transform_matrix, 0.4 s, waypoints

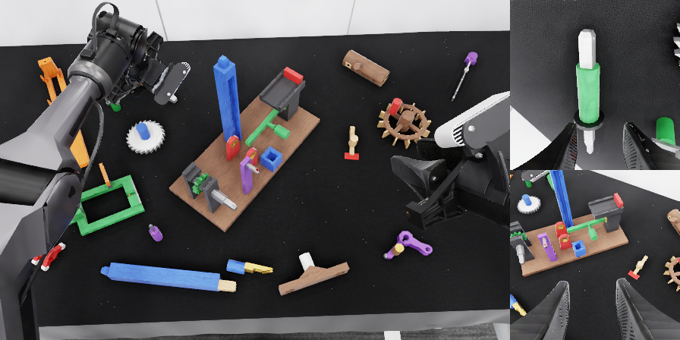R 222 -177 298, 68 41 -61, 51 -86 -2, 32. L 545 209 69, 43 13 -89, -76 58 -28, 33. Camera 2 -3 704, 47 0 -88, -4 -100 -2
right matrix: 0.534 0.506 0.677 0.222 0.293 -0.862 0.414 -0.177 0.793 -0.022 -0.608 0.298; gripper: 0.032
left matrix: -0.482 -0.765 0.427 0.545 -0.803 0.581 0.134 0.209 -0.351 -0.278 -0.894 0.069; gripper: 0.033

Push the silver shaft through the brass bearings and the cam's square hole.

right matrix: 0.535 0.507 0.676 0.222 0.293 -0.862 0.414 -0.177 0.793 -0.023 -0.609 0.298; gripper: 0.033
left matrix: -0.477 -0.760 0.441 0.558 -0.806 0.578 0.125 0.209 -0.349 -0.296 -0.889 0.057
